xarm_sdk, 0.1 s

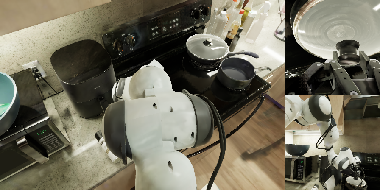R 707 -256 114, 59 -22 -78, 34 94 0, 40. Camera 86 18 883, 55 -23 -80, -39 -92 0
arm.set_servo_cartesian([707.2, -255.9, 114.4, 180.0, 38.7, 159.9])
arm.set_gripper_position(391)

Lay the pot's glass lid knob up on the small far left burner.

arm.set_servo_cartesian([710.9, -260.9, 112.6, 179.9, 39.2, 159.3])
arm.set_gripper_position(638)
